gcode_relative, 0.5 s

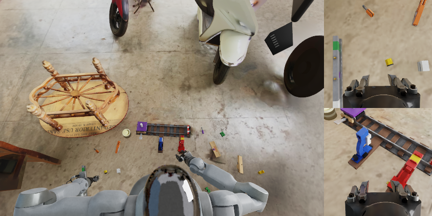R 364 -105 151, 47 33 -82, 58 -82 0, 50. L 176 552 130, 27 5 -96, 21 -98 1, 43. Camera 46 17 1541, 47 1 -88, 0 -100 -1

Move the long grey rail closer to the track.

T1 G91 G1 X0.0 Y0.0 Z0.0 A0.0 B0.0 C0.0 S50.3
T2 G91 G1 X-33.3 Y54.8 Z-15.5 A0.3 B0.4 C2.1 S42.7
